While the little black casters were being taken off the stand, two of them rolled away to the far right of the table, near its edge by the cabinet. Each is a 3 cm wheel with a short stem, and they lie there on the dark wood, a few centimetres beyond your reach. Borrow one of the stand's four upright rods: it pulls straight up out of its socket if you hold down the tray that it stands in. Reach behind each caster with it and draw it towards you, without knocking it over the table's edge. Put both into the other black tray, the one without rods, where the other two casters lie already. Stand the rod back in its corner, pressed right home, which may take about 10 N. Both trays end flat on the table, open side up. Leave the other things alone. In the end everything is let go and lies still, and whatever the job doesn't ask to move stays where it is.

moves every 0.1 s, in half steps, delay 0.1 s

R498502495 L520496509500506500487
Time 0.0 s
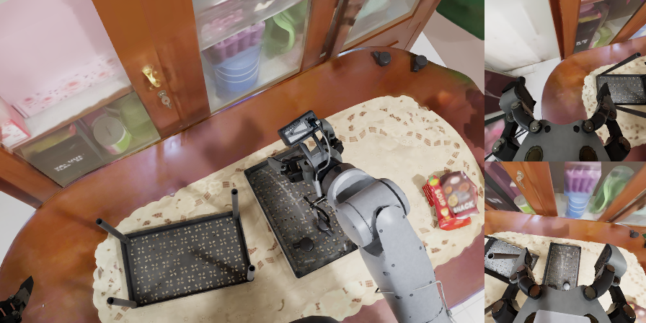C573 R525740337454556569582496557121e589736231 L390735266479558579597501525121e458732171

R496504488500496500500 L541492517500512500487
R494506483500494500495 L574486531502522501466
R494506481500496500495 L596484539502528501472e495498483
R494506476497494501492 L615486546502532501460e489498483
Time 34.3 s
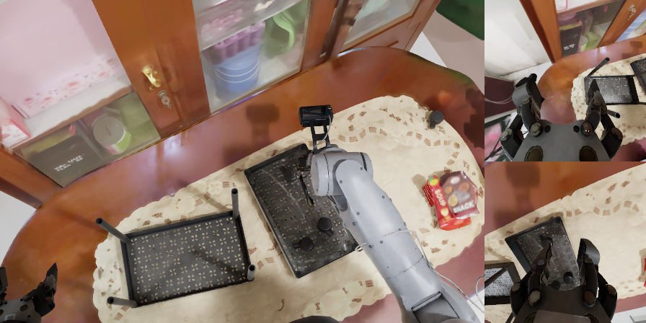C573 R546783343497590544600500508051e589734249 L406731271482556581598502521089e454730159

R630502547501528498505e539486514
R632502548501530498506e537484520
R633500550503530499500
R630496552503530499506
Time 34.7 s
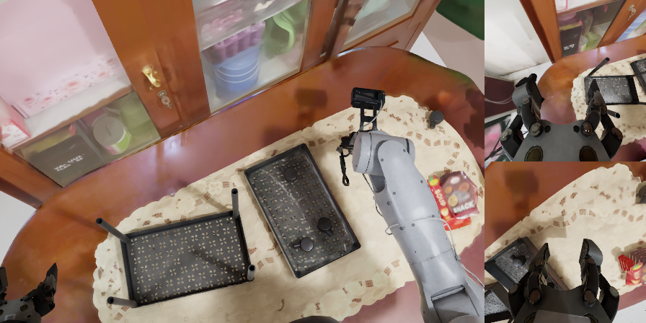C573 R572784353506589545599499488059e595731252 L406731271482556581598502521089e454730159

R629496549503528499505
R628496551503528499506
R629498549503530499500
R621506548502524501505
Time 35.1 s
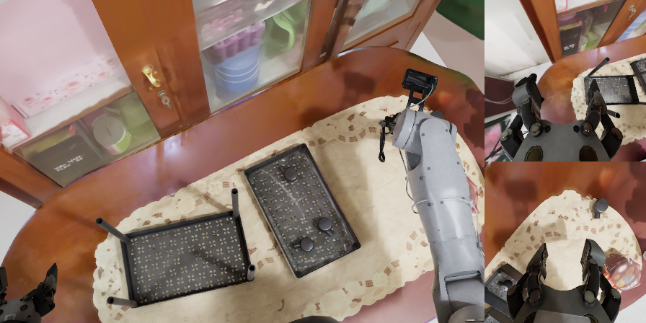C573 R598784363516588544595499468066e599728258 L406731271482556581598502521089e454730159

R617516547500518500500
R592522533500512500500
R568522525500506500500
R532514512
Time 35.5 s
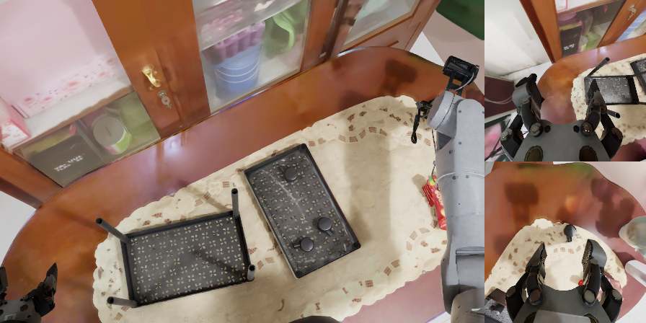C573 R619787371521588543591499458070e600723266 L406731271482556581598502521089e454730159

R511502504
hold
hold
hold
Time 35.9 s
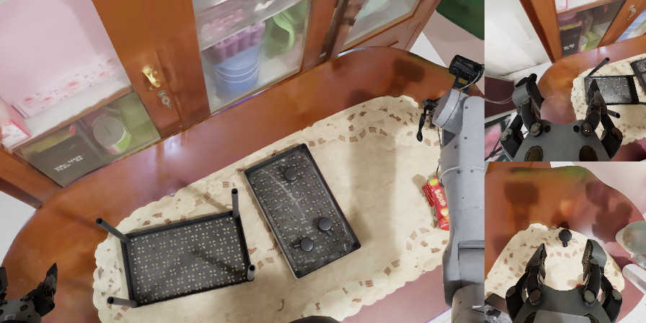C573 R622788372521588543591499458070e601722268 L406731271482556581598502521089e454730159

R502518507
R505538517502500501500
R503552516502500501491
R498558512502500501491
R497548503499500502489
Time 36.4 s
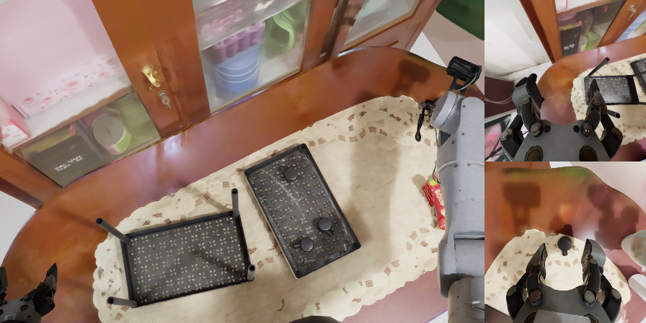C573 R623796376522587545591499458065e598720272 L406731271482556581598502521089e454730159

R494536498497502501494
R496518501500502500460
R494510500500500500460
R498504499500498500460
